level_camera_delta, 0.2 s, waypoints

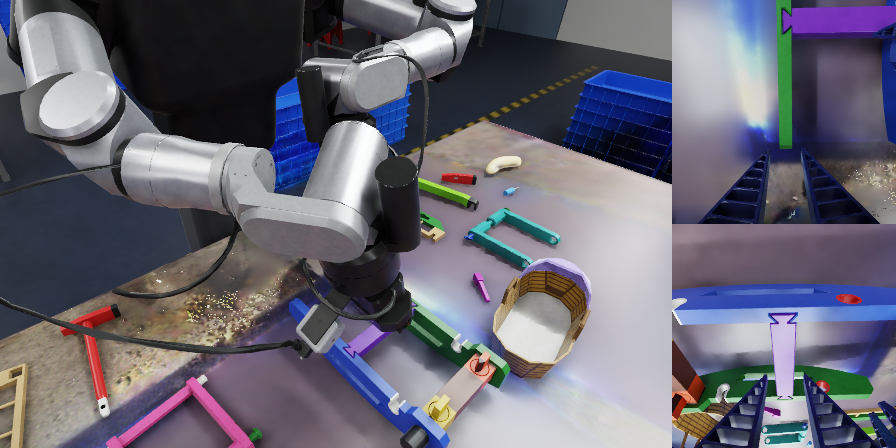R 61 464 387, 16 96 22, -67 -6 74, 38. L 39 459 535, 14 98 -15, -74 0 -67, 32. Camera 550, 0 60 80, 100 0 0

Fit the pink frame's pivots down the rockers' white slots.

R472498474497498502496 L500495500499500500501
